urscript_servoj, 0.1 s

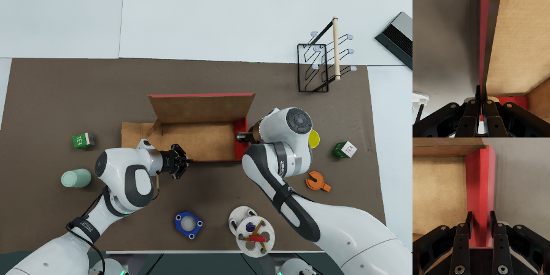R joints 21 17 -2 -113 15 134 7, 572 -162 56, 0 19 -98, 5 -98 -19, 28. L joints -15 9 -19 -130 -63 147 -70, 485 56 66, 5 -63 -78, 100 6 1, 4. Camera 458 11 882, 15 -2 -99, 1 -100 2
servoj([0.3623, 0.3049, -0.0320, -1.9799, 0.2701, 2.3402, 0.1268]) # right
rq_move(174) # right
servoj([-0.2670, 0.1610, -0.3234, -2.2767, -1.0926, 2.5721, -1.2197]) # left
rq_move(243) # left

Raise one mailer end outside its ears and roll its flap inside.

servoj([0.4280, 0.3704, -0.0698, -1.9193, 0.1188, 2.3075, 0.2642]) # right
rq_move(176) # right
servoj([-0.2659, 0.1696, -0.3269, -2.2733, -1.1129, 2.5576, -1.2248]) # left
rq_move(254) # left
